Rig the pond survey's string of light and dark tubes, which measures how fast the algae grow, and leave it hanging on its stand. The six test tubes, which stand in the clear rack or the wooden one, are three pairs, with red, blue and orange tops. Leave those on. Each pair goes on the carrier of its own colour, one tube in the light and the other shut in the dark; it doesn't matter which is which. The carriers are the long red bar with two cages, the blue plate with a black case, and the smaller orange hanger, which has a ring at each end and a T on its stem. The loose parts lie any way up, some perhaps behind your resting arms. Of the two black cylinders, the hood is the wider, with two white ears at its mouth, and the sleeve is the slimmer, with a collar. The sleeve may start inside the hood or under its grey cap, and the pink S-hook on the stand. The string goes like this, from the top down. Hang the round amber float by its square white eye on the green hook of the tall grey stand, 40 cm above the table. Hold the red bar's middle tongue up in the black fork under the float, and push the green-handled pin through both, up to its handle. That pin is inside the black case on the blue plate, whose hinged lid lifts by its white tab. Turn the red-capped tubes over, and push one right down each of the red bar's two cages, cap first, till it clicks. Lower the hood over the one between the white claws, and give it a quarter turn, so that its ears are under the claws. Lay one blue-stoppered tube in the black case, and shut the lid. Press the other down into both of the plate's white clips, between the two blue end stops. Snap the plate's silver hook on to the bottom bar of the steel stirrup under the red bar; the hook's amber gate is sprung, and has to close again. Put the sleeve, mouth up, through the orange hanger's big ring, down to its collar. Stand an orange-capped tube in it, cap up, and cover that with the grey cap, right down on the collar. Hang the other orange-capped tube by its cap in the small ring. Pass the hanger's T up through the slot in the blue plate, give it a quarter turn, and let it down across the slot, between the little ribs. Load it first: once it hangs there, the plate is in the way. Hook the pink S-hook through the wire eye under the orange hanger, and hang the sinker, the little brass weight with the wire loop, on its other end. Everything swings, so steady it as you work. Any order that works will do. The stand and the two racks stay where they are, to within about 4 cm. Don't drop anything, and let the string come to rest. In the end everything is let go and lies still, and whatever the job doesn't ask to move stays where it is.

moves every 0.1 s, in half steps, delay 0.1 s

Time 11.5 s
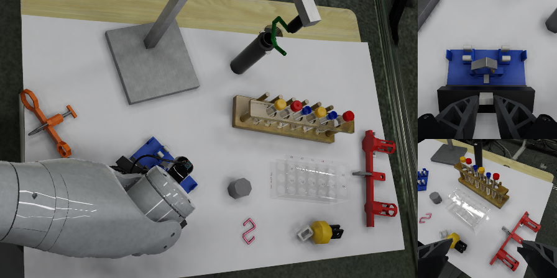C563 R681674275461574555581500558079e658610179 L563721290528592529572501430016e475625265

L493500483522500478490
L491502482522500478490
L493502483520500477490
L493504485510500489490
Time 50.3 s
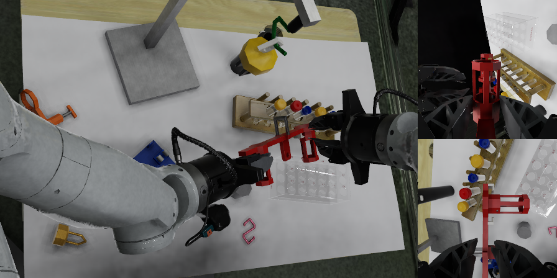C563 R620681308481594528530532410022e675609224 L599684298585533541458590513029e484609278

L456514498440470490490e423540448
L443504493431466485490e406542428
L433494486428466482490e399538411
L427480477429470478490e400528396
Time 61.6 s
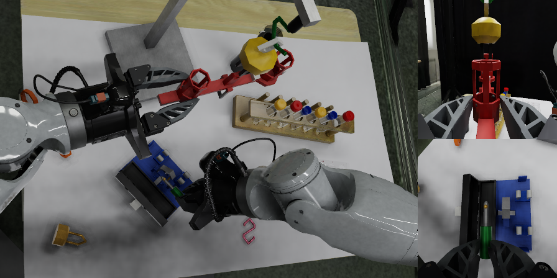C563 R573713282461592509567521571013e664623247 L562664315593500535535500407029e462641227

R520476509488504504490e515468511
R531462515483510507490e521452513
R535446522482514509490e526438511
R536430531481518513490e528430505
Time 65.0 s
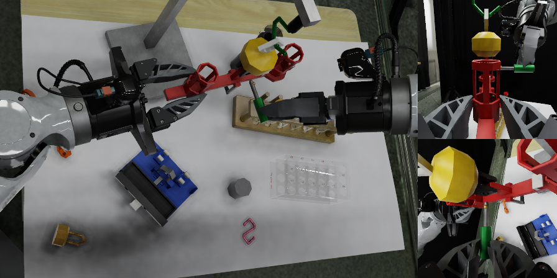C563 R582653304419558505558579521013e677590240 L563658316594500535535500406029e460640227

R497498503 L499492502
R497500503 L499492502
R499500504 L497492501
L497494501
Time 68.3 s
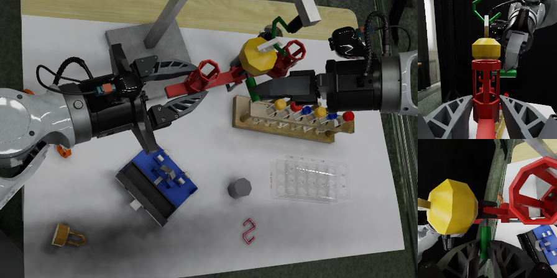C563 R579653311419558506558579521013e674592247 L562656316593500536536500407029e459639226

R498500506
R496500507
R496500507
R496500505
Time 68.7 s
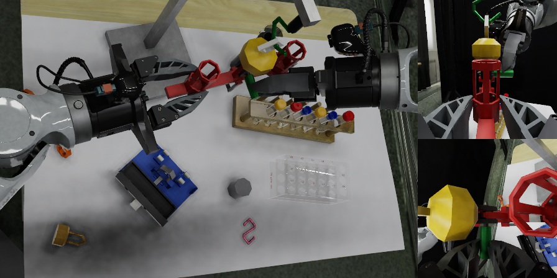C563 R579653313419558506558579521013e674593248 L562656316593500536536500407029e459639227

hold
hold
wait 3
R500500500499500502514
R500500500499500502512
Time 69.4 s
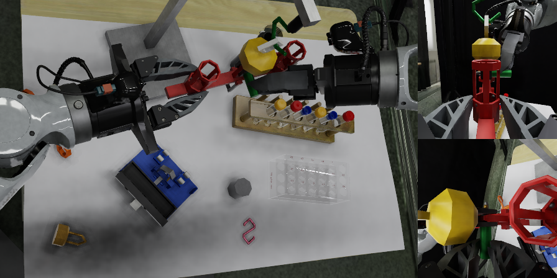C563 R579653313419558506558579521014e674593248 L562656316593500536536500407029e459639227

R500500500500500500509
hold
hold
hold
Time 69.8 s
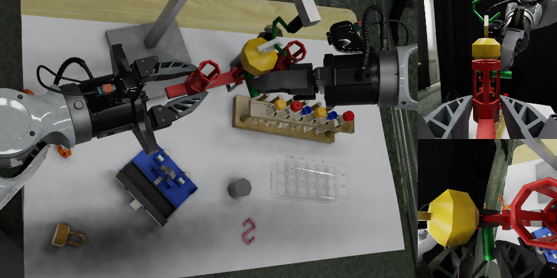C563 R579653313419558505558579521023e674593249 L562656316593500535535500407029e459639227

R509492499
R517484499
R523478501
R521476501
R521476501
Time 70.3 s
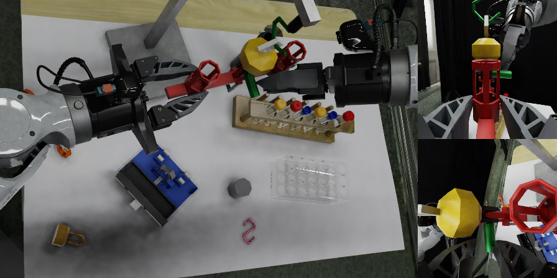C563 R582650313419558505558579521023e675592247 L562656316593500535535500407029e459639227

R521476501
R523476501
R523476500
R515484501
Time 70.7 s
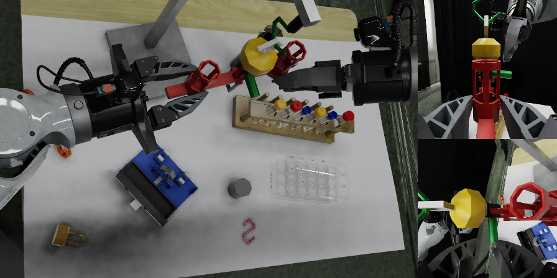C563 R585646312419558505558579521023e675590244 L562656316593500535535500407029e459639227

R506494502
hold
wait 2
R511506498504500499500
R518514496509502499500
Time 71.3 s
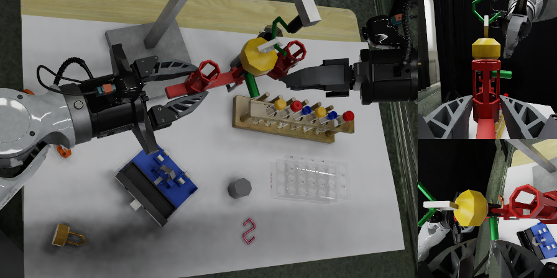C563 R587644313419558505558579521023e676590243 L562656316593500535535500407029e459639227

R523520493509502499500
R524522491507500498500
R526520492508502496500
R524520491510502497500
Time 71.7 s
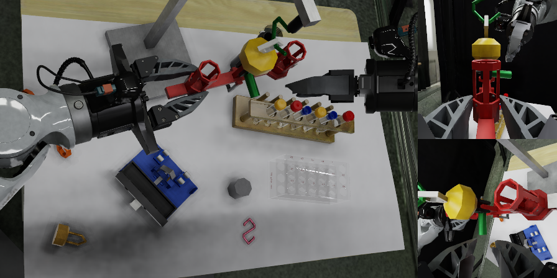C563 R591647312419558509559577527023e677589239 L562656316593500535535500407029e459639227

R522520491509502499500
R517516493
R517516493505500498500
R521518494508500496500
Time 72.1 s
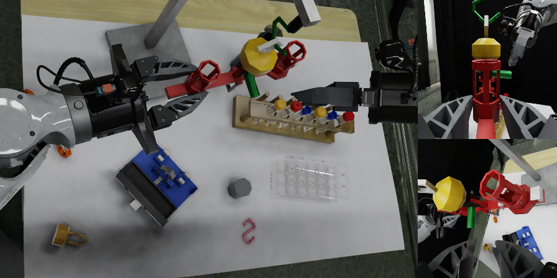C563 R595651311420559514560574531023e678588234 L562656316593500535535500407029e460639227

R523520493507502498500
R523520493509502499500
R524522491510502497500
R524522491508502496500
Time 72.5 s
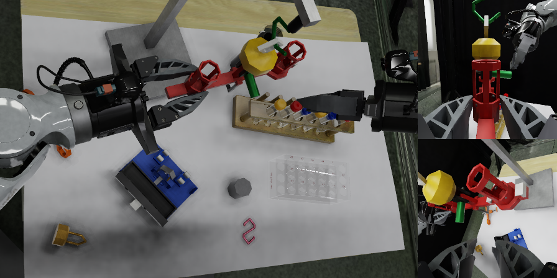C563 R599654310421559518561571535023e678587232 L562656316593500535535500407029e460639227

R524520491507502498500
R517514493
R519516494505500498500
R522518497510500497500
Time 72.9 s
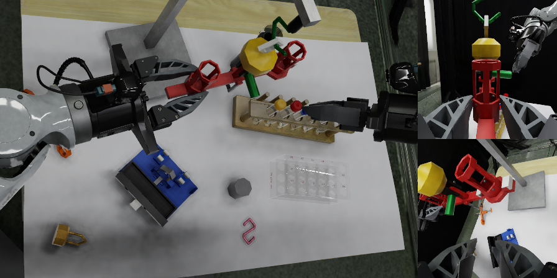C563 R603657309423559522563567539023e678586228 L562656316593500535535500407029e460639227

R527522496510502497500
R527522495507502498500
R527522495507502498500
R527522496508502496500
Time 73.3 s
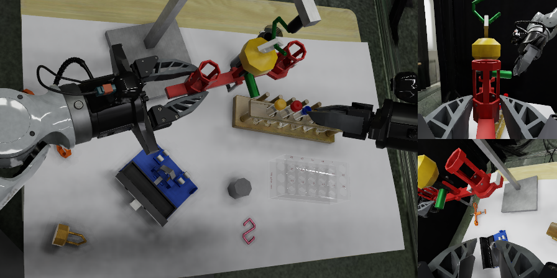C563 R608661309424558527564563544023e679585226 L562656316593500535535500407029e460639227

R525522496508502496500
R518516496
R518516496505502498500
R522518499509500499500
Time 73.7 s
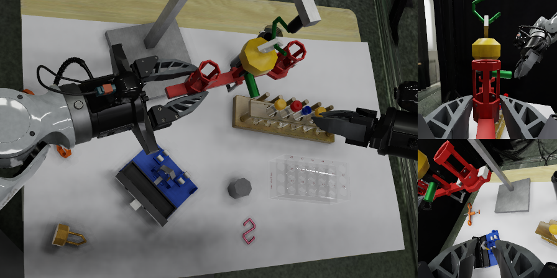C563 R612664308425558531565560547023e679584225 L562656316593500535535500407029e460639227

R527522496509500499500
R528524497510502497500
R527522496508502496500
R525522496508502496500
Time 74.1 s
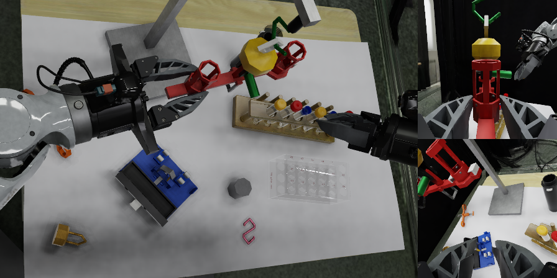C563 R616668308426557535566555551023e679584224 L562656316593500535535500407029e460639227

R524522498510502497500
R518516496
R520516496504500499500
R522518499507500498500
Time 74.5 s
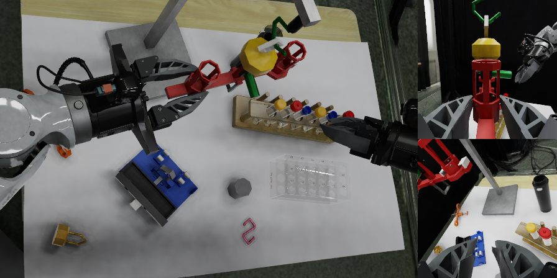C563 R620671308427556539567551553023e679584224 L562656316593500535535500407029e460639227

R526524498508502496500
R523522500510502497500
R524522498510500497500
R522524497507500498500
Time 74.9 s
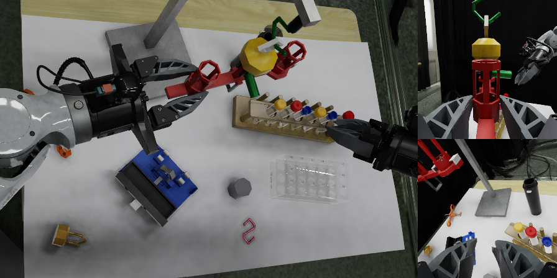C563 R625674309428554544569546556023e679584224 L562656316593500535535500407029e460639227

R524524498507502498500
R516516497
R516516497505500498500
R519518500510500497500
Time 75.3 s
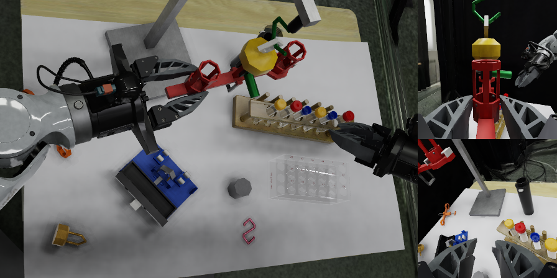C563 R629677309429553547570543558023e679585225 L562656316593500535535500407029e460639227

R524524498508500496500
R524524498508500496500
R523522500510500497500
R523524500509500499500
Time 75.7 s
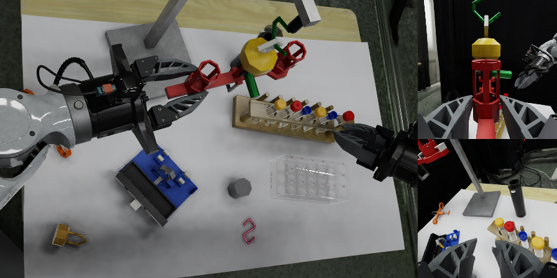C563 R633681310430550551571536561023e679586227 L562656316593500535535500407029e460639227

R523524500507502498500
R516518497
R515516499505500498500
R520518503510500497500
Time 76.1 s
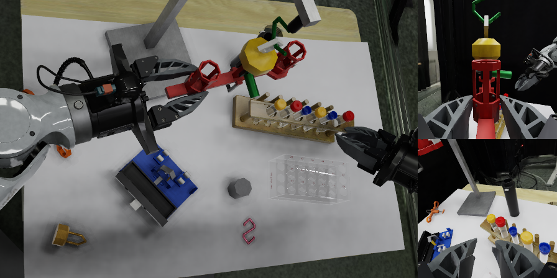C563 R637684310431548554571532562023e678588230 L562656316593500535535500407029e460639227

R523522501508502496500
R523524501508502496500
R525522502510500497500
R525524502507500498500
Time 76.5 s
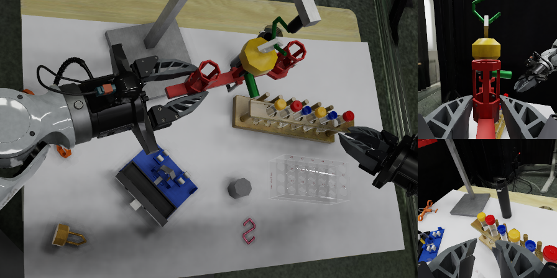C563 R641687311432545558572526564023e678590232 L562656316593500535535500407029e460639227

R525524502507500498500
R515518499
R515518499505500498500
R520518505510502497500
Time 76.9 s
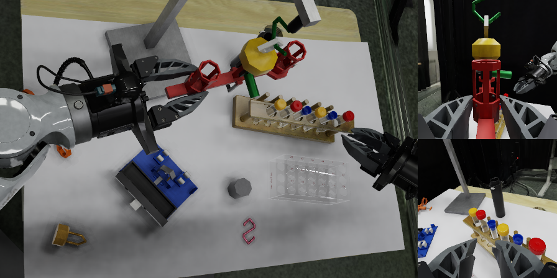C563 R645691312433543560573522565023e677593236 L562656316593500535535500407029e460639227

R522524503508502496500
R523524501508500496500
R522522503508500496500
R522524503508500496500
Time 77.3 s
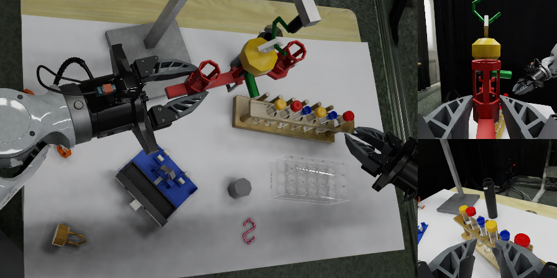C563 R650694314435540564574515566023e676597239 L562656316593500535535500407029e460639227

R520522503507500498500
R515520499505500498500
R515518501505500498500
R514516503505500498500
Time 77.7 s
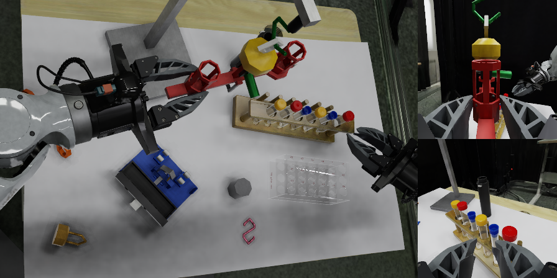C563 R653697315435537566574511566023e674601242 L562656316593500535535500407029e460639227

R514516503505500498500
R512514502
R510514501504500499500
R510510501
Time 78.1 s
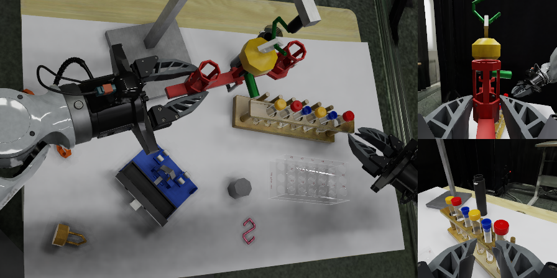C563 R656699316436536568575508566023e673606244 L562656316593500535535500407029e460639227

R509512499503500497500
R510508501
R508508503503500499500e497520490
R508508503504500499500e495520490
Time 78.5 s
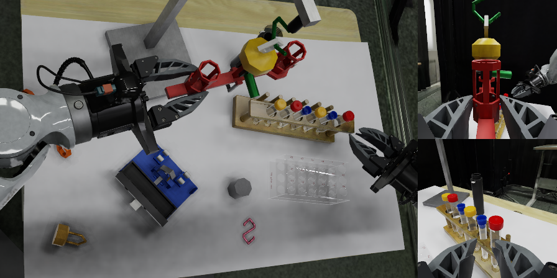C563 R658701317436534569575505566023e671609245 L562656316593500535535500407029e460639227

R509508499
R505508498
R506506502503500499500
R506506502
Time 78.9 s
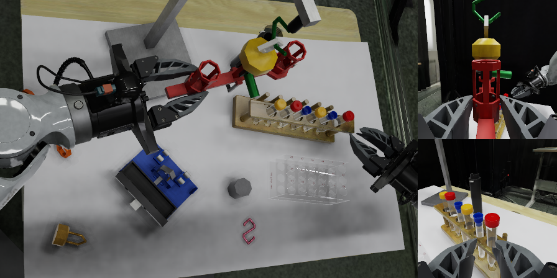C563 R659702317437533570575503566023e671612244 L562656316593500535535500407029e460639227

R504506499
R506506500503500499500
R506506500
R504508499503500499500
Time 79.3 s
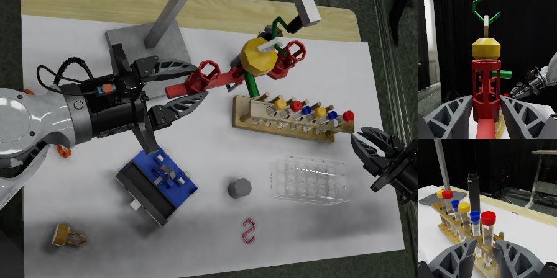C563 R660703318437532571575502566023e669614245 L562656316593500535535500407029e460639227

R506506502e496518488
R506506502503500499500e496520488
R508502501
R503504497
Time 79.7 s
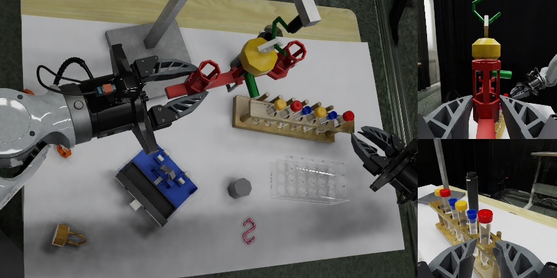C563 R661704318437531571575500566023e669617243 L562656316593500535535500407029e460639227

hold
hold
hold
R491504508
R484508516
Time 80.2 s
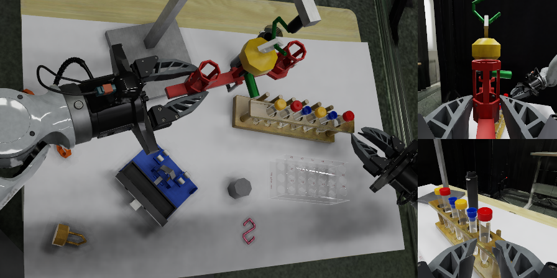C563 R661704318437531571575500566023e668618243 L562656316593500535535500407029e460639227

R478508520
R481508519
R483506519
R482508521
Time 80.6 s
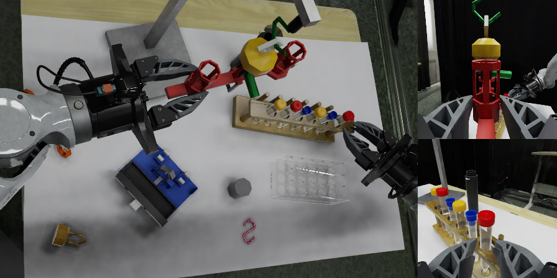C563 R658706322437531571575500566023e667619245 L562656316593500535535500407029e460639227

R482508521
R482508521
R483508519e492516499
R489504513e496512494
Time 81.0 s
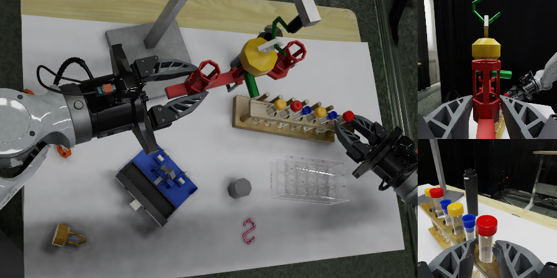C563 R654708325437531571575500567023e665621247 L562656316593500535535500407029e460639227

R500498506
hold
hold
R504500499500500500476
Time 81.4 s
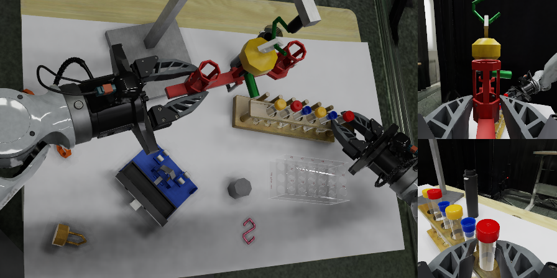C563 R653708327437531571575500566023e665622246 L562656316593500535535500407029e460639227

R504500499500500500476
R502502501500500500486
R498502499500500500486
R498500499500500500486
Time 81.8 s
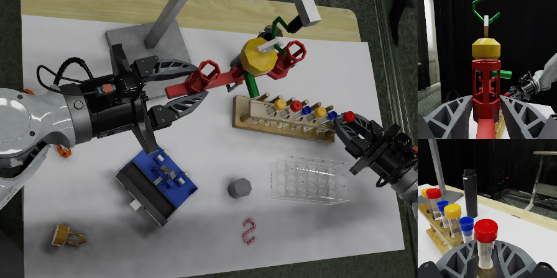C563 R653708327437531571575500566015e665622246 L562656316593500535535500407029e460639227

R498488499
R501478498
R502470501
R502468501
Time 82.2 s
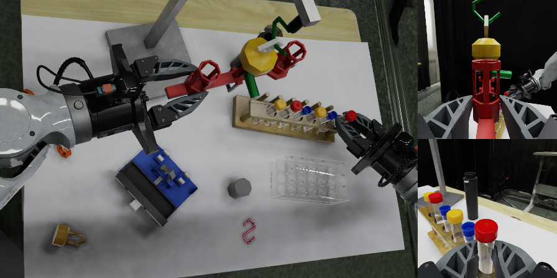C563 R653705326437531571575500566015e667619245 L562656316593500535535500407029e460639227

R501468503
R501468503
R500468500
R500468500
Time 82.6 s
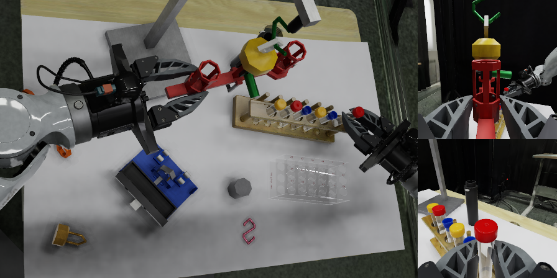C563 R653700327437531571575500566015e670613244 L562656316593500535535500407029e460639227

R502476501
R501476503
R500474500
R502468501
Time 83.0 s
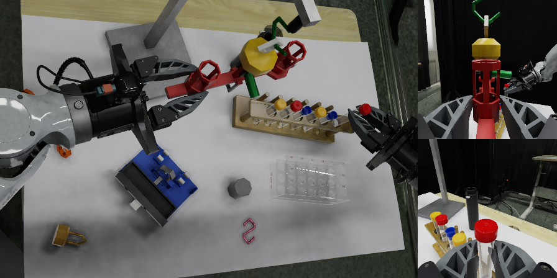C563 R653694327437531571575500566015e673608242 L562656316593500535535500407029e459639227

R502468501
R501468503
R499474502
R501486503
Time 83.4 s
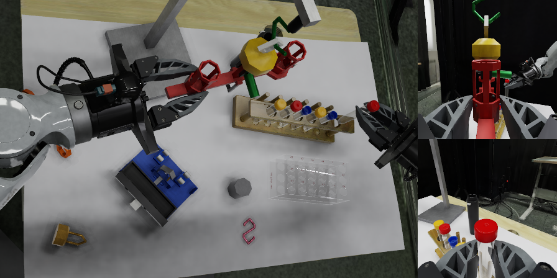C563 R653689326437531571575500567015e675603240 L562656316593500535535500407029e459639227

R501496503
hold
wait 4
R499498497e501496498
R498494495497498497490e504488493
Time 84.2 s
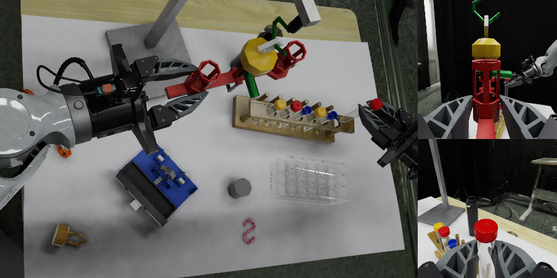C563 R653688327437531571575500566015e675602240 L562656316593500535535500407029e459639227

R499488491494496492490e508476484
R501478490496496486490e512464479
R500474487496492480490e511452474
R498466487496488473490e510444472
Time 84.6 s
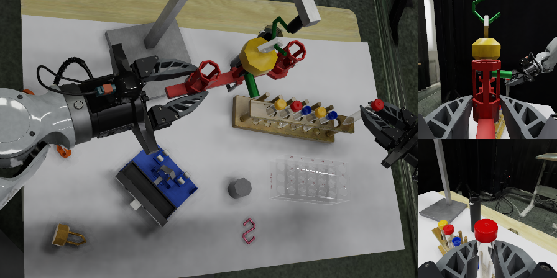C563 R653685325437538568572496569015e677596236 L562656316593500535535500407029e459639227

R498452493499486466490e508434469
R499442497503484459490e505426468
R497438501508480452490e500420475
R493438502512476447490e494418479
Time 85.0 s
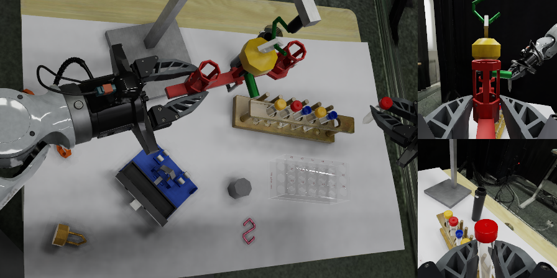C563 R653677323443555561561478576015e678583230 L562656316593500535535500407029e459639227

R489432507515474444490e489418482
R485426514519472443490e484420484
R479424518523470445490e480424489
R471426517524470449490e477430492
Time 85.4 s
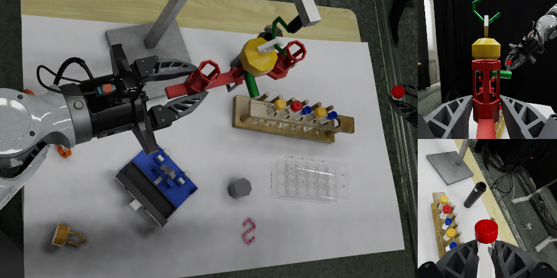C563 R652665325456568559535452581015e676569227 L562656316593500535535500407029e459639227

R464434517522472455490e479440495
R463444515519476462490e480452497
R467458510515480474490e483464501
R478474503510488484490e489476501
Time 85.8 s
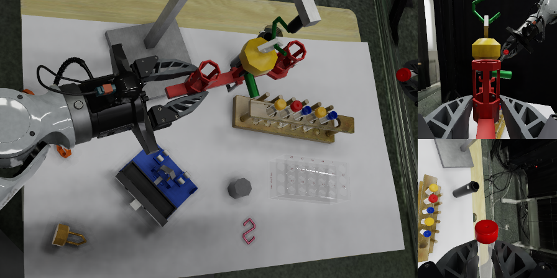C563 R646651329468571563500433575015e672557226 L562656316593500535535500407029e459639227

R492492499504494495490e496490501
hold
hold
hold
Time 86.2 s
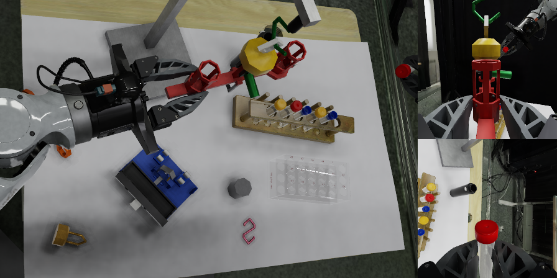C563 R644648330469570564492431571015e671554226 L562656316593500535535500407029e459639227

hold
R500502500e499500502
R501502504501498496490e501504503
R499504510504496493490e505508504
R497504516509494492490e506514506
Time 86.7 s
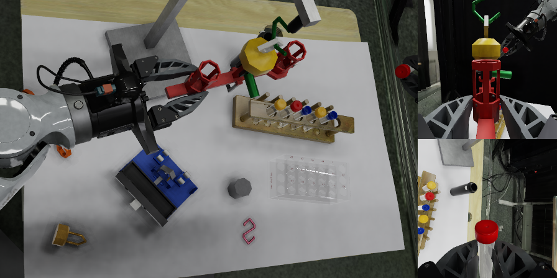C563 R644648330469570565489430571015e671555226 L562656316593500535535500407029e459639227

R495506521512492489490e509520510
R495508526513492487490e511524512
R492506531515490486490e512528515
R490504537520488486490e512534515
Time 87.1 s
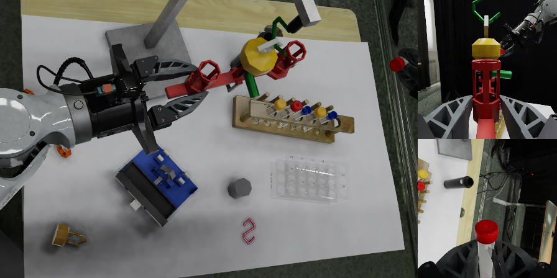C563 R643650335471567569479426563015e673559228 L562656316593500535535500407029e459639227

R485500539522486484490e512538515
R482498540525484483490e512542515
R477494543529484484490e512544515
R472490543532484486490e512548515
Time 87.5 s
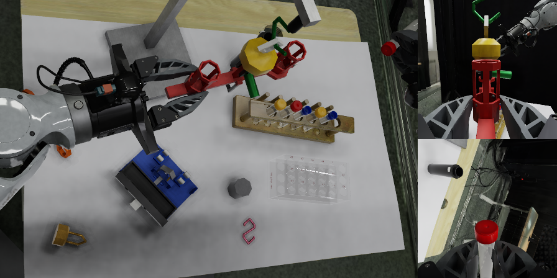C563 R641649342472559575464420549015e675565231 L562656316593500535535500407029e459639227

R469484542535482484490e510552514
R466480539536482483490e509554511
R461474535539482484490e508558509
R456470529541482486490e506560508
